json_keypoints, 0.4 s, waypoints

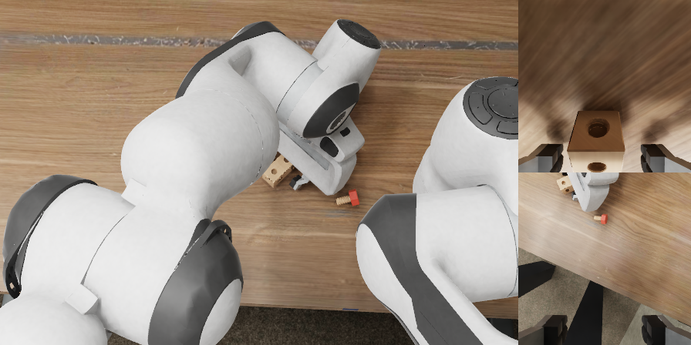R 365 -209 265, -8 -3 -100, 38 -92 0, 56. L 539 -37 18, -36 35 -86, -70 -71 1, 57. Camera 152 -1 1013, 36 0 -93, 0 -100 0
{"right": {"points": [374.7, -205.2, 384.6, 350.3, -173.7, 265.2, 379.2, -243.8, 264.9]}, "left": {"points": [582.7, -79.3, 121.7, 512.3, -64.4, 18.3, 566.3, -10.1, 17.7]}}

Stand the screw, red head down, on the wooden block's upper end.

{"right": {"points": [374.5, -205.2, 384.6, 350.2, -173.8, 265.2, 379.1, -243.7, 264.9]}, "left": {"points": [583.0, -77.5, 121.9, 513.5, -62.4, 18.0, 567.2, -8.2, 18.0]}}
